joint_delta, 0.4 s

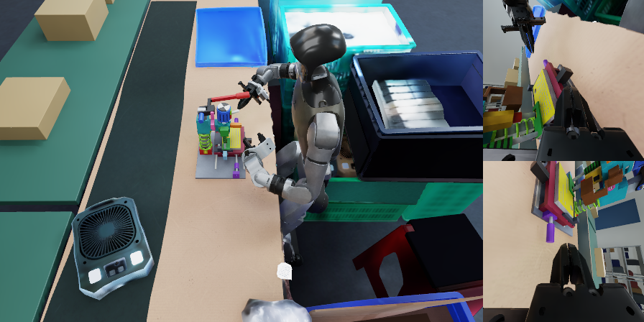R joints 9 -47 -17 19 -19 -67 33, 219 -216 73, 62 67 -39, 55 -2 84, 0. L joints -19 28 -25 -2 31 -39 -52, 192 -33 42, 4 -87 -49, -52 40 -76, 0. Camera 260 737 948, -3 -61 -79, -100 5 0

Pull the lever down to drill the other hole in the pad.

R450506540576471508510500
